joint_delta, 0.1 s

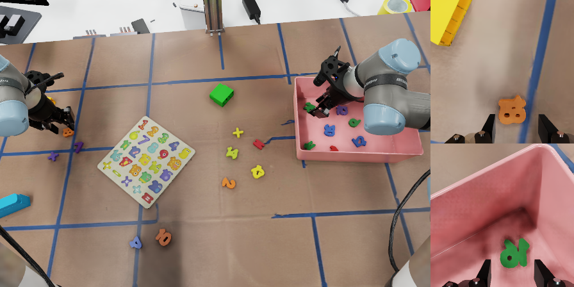R joints 76 -61 109 -145 -71 -68, 638 -310 33, 19 28 -94, 82 -57 0, 47. L joints -66 -121 -99 -50 90 14, 616 503 35, -1 -1 -100, 18 -98 0, 48. Camera 186 -21 808, 41 4 -91, -4 -100 -6

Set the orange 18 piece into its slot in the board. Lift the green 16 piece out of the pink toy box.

R505521495483499506499 L502476503521500505501
